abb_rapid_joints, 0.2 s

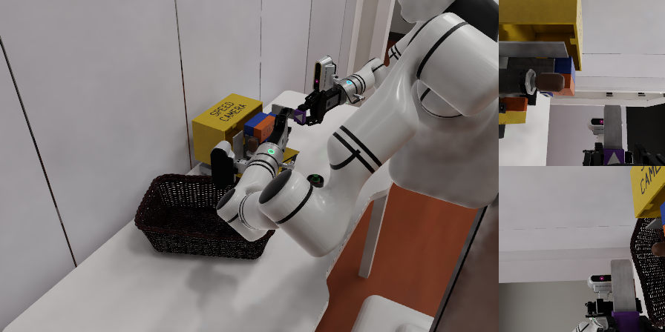R joints 25 87 30 51 6 75 -53, 309 -68 225, 23 97 0, 0 0 -100, 29. L joints -26 -91 -35 -61 -1 -58 49, 326 -15 226, 22 -98 0, 0 0 100, 42. Camera -50 783 731, 42 -70 -58, -86 -51 0
T_ROB_R: MoveAbsJ [24.6,86.7,29.5,50.9,6.3,74.9,-53.2], vmax, fine, tool0;
T_ROB_R: g_MoveTo 29.4;
T_ROB_L: MoveAbsJ [-26.1,-91.3,-35.3,-61.3,-0.9,-57.8,49.5], vmax, fine, tool0;
T_ROB_L: g_MoveTo 41.7;

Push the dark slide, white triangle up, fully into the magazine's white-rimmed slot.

T_ROB_R: g_MoveTo 0.0;
T_ROB_L: MoveAbsJ [-25.1,-90.4,-35.1,-61.8,-0.6,-58.5,49.7], vmax, fine, tool0;
T_ROB_L: g_MoveTo 42.4;
